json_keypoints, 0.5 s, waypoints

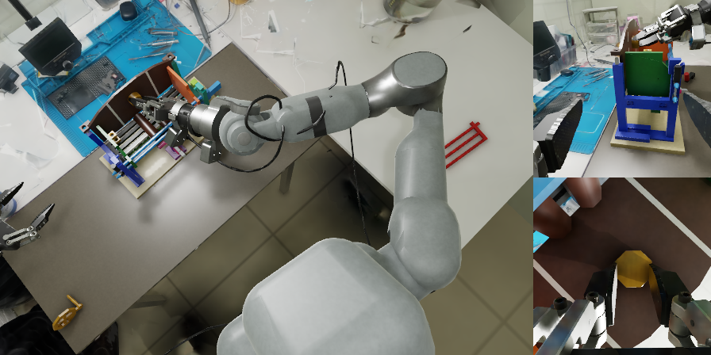R 618 50 190, 82 49 -31, -14 68 72, 28. L 526 330 213, 40 -90 -17, -91 -41 0, 80. Camera 98 34 1074, 22 -14 -96, -55 -84 0
{"right": {"points": [519.9, -9.0, 226.9, 621.2, 33.5, 173.0, 614.5, 66.0, 207.2]}, "left": {"points": [478.1, 437.5, 233.4, 481.1, 309.3, 212.8, 571.8, 350.0, 212.4]}}

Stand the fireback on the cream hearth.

{"right": {"points": [519.8, -8.6, 221.1, 619.1, 44.2, 178.1, 616.1, 57.8, 192.4]}, "left": {"points": [477.9, 437.3, 233.3, 480.6, 308.9, 212.7, 572.2, 350.1, 212.4]}}
